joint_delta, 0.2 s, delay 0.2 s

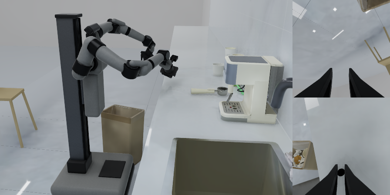R joints -61 13 -52 -94 62 55 -14, 456 177 43, 11 71 -70, 94 -31 -16, 10. L joints -100 72 -112 -74 1 33 -87, 225 588 33, -48 26 -84, -69 -71 17, 23. Camera 484 -1691 573, -9 93 -34, 99 10 0

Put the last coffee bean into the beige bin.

R473397415448512493444493 L500500500500500500500501
